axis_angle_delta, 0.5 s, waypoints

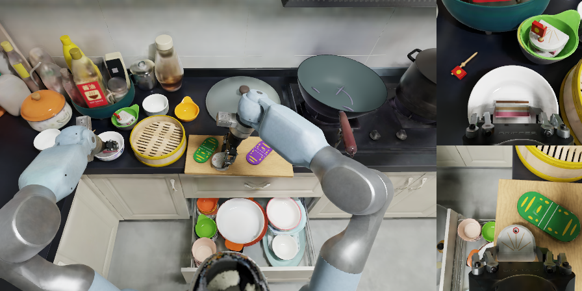R 532 0 51, 0 29 -96, 100 2 1, 66. L 600 453 23, 51 8 -86, 17 -99 0, 55. Camera 2 18 891, 58 0 -82, 0 -100 0

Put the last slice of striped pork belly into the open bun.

right position: -0.4 -0.1 -0.1; rotation: 0.99 0.06 0.09 10.6; gripper: 2.4
left position: 0.3 0.1 4.5; rotation: 0.23 -0.96 0.14 0.6; gripper: 1.4
